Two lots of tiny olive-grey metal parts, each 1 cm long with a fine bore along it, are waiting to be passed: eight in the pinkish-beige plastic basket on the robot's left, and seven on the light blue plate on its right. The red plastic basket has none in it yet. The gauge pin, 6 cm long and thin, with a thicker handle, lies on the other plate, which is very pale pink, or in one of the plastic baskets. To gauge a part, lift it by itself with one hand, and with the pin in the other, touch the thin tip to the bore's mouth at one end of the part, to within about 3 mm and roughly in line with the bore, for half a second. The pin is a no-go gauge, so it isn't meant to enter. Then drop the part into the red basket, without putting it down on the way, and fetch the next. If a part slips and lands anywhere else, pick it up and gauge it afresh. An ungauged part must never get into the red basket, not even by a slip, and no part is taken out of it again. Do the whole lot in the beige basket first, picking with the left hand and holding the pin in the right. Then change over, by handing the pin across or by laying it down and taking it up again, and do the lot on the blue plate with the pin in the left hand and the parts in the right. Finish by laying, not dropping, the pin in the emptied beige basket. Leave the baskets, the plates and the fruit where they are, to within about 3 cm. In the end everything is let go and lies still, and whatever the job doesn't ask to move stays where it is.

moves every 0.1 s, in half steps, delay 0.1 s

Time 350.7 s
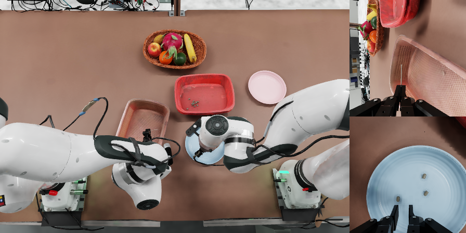C570 R530755300500600501571499570021e606602288 L466732316490558581507582443004e398600269

R479524483497506501500
R479518488497506501500
R483514489497506501500
R482510491
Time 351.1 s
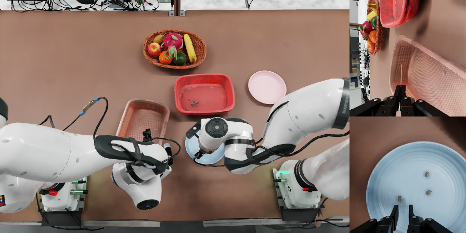C570 R530757299500600501571499570021e605603289 L466732316490558581507582443004e398600269

R482510491
R482510491
R484508492
R485506495
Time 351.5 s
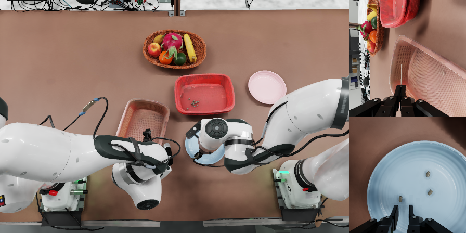C570 R530757298499600501572500569021e604603289 L466732316490558581507582443004e398600269

R487504498
R492502503
hold
hold
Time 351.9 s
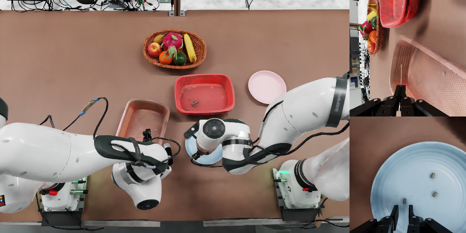C570 R528758297499600500573501568021e603604291 L466732316490558581507582443004e398600269

R504496500
R504496500
R504496500
R504496500
R504496500
R504496500
R504496500
R504496500
R504496500
R504496500
R504496500
R504496502
R504496502
R504496502
R504498502
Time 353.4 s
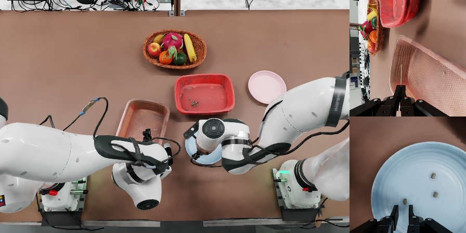C570 R527758297500600500573500568021e603604291 L466732316490558581507582443004e398600269

hold
hold
hold
hold
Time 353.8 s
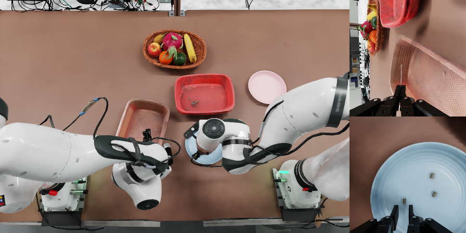C570 R528758297500600500573500569021e603604290 L466732316490558581507582443004e398600269

hold
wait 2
R498506504500488500500
R499510506498478499500
R499512506498476499500
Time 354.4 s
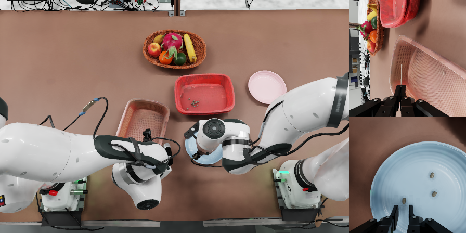C570 R528758297500600500572500570021e603604290 L466732316490557581507582443004e398600269

R499516506499482497500
R498522504499488497500
R497522501498492499500
R496524500
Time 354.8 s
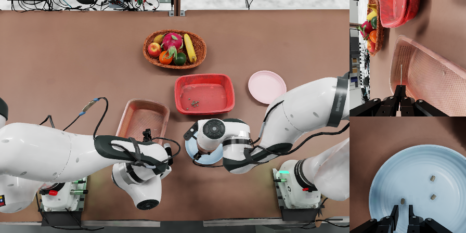C570 R529758298500600502566499575021e603604291 L466732316490558581507582443004e398600269

R496524500
R494526499
R492524498
R492524498
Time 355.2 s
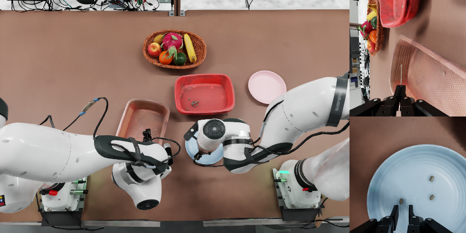C570 R529759299500600502565498576021e603604291 L466732316490557581507582443004e398600269

R490524497
R490522497
R488520497
R487514496
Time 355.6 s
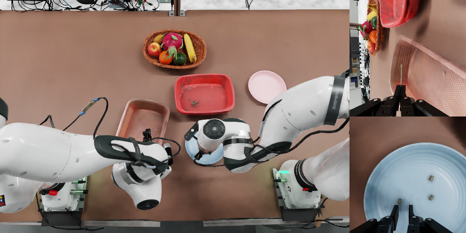C570 R530760299501600501565498576021e602605292 L466732316490557581507582443004e398600269

R487508496
R488502497
R494498499
R497494501
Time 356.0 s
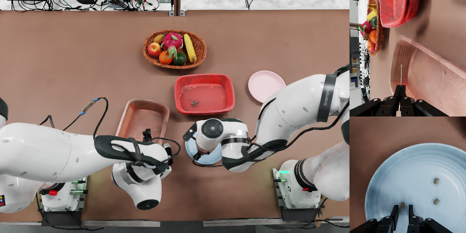C570 R528762298500600500565500576021e600606294 L466732316490557581507582443004e398600269

R502494501
R504496502
R505496503
R505496503
R505496503
R505496503
R505496503
R505496503
R504496502
R504496502
R504496500
R504496500
R504498500
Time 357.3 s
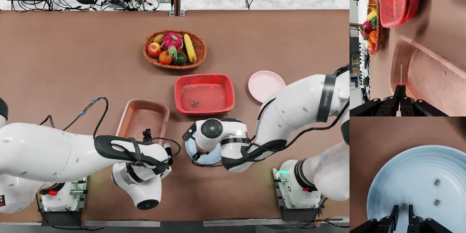C570 R527762298500600500564500576021e600606294 L466732316490557581507582443004e398600269

R504498500
R504498500
hold
hold
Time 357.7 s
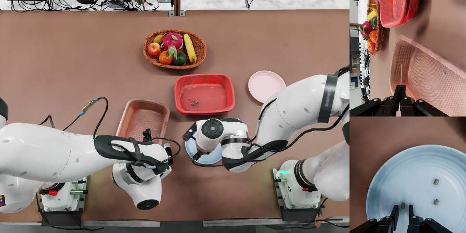C570 R528762298500600500564500576021e600606294 L466732316490557581507582443004e398600269

hold
hold
R501502498
R501504498
R500504500
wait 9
R498504499
R498504499
R497504496
R497504496
R497504496
R497504496
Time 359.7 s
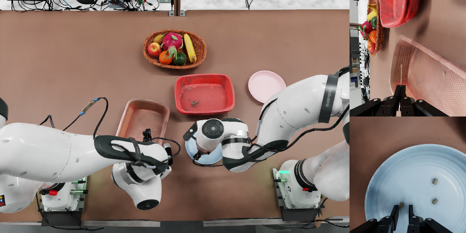C570 R528762299500600500565500576021e601606293 L466732316490557581507582443004e398600269

R497502496
R496502498
R496500498
R496500500
R496500500
R496500500
R496500500
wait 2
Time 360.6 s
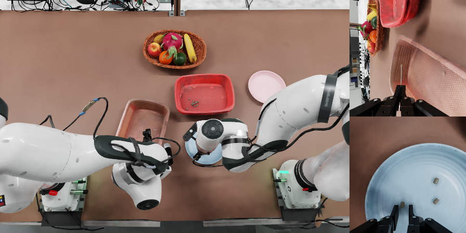C570 R528762298500600500565500576021e600606294 L466732316490557581507582443004e398600269

hold
hold
hold
R500500500500500500479
R500500500500500500479
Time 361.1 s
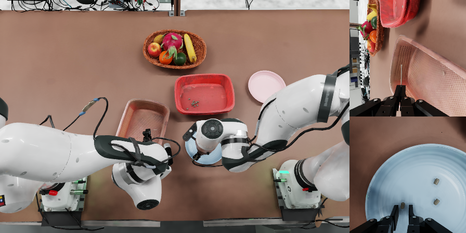C570 R528762298500600500565500576021e600606294 L466732316490557581507582443004e398600269

R500500500500500500480
R500500500500500500494
R500500500500500500494
R500500500500500500494
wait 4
R497468501496494498494
R497436501494488499494
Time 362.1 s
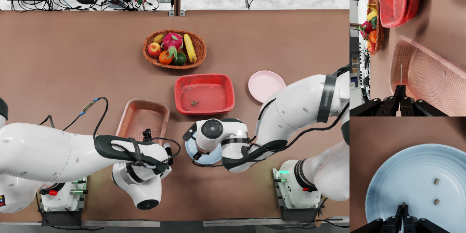C570 R528762298500600500565500576006e600606294 L466732316490557581507582443004e398600269

R484418510486474497494
R477406524483464498494
R466412537484462501494
R457424539482464500494
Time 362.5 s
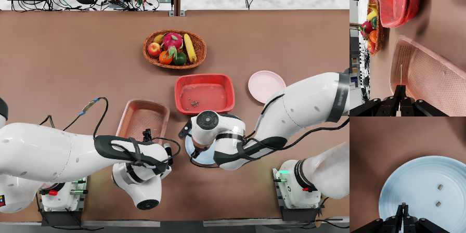C570 R524753299501600493556505583006e604604293 L466732316490557581507582443004e398600269

R448438535481464502494
R441446529477462502494
R432452525473462505494
R427458522469462505494
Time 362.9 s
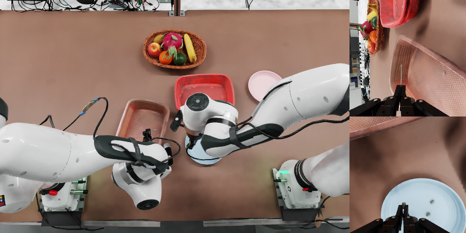C570 R516744306503599489540509591006e605604295 L466732316490557581507582443004e398600269

R424460523468462507494
R421460521465462508494
R420458523466462510494
R418456522466462510494
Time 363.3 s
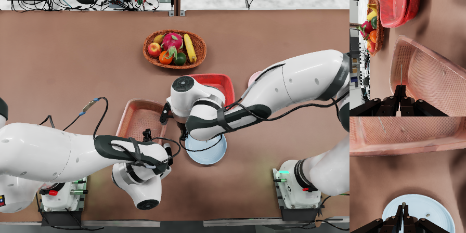C570 R507738312505598479523519596006e601609303 L466732316490557581507582443004e398600269

R418454522465462512494
R422454522467462513494
R439464515472472511494
R445470509477476511494
